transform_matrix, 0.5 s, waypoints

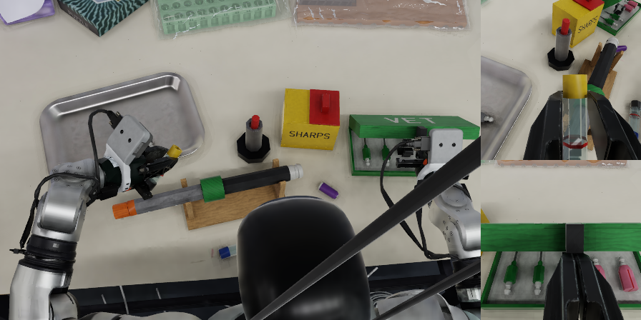R 341 -299 100, 92 -12 -37, -13 -99 0, 0. L 319 145 173, 45 -76 -48, -83 -55 9, 18. Camera -104 74 908, 48 -5 -87, -11 -99 0
right matrix: 0.371 -0.126 0.920 0.341 -0.045 -0.992 -0.117 -0.299 0.927 0.002 -0.374 0.100; gripper: 0.000
left matrix: 0.332 -0.831 0.446 0.319 -0.356 -0.548 -0.757 0.145 0.874 0.093 -0.478 0.173; gripper: 0.018

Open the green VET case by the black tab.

right matrix: 0.164 -0.124 0.979 0.400 -0.019 -0.992 -0.122 -0.308 0.986 0.001 -0.165 0.128
left matrix: 0.332 -0.831 0.446 0.319 -0.356 -0.548 -0.757 0.145 0.873 0.093 -0.478 0.172; gripper: 0.000
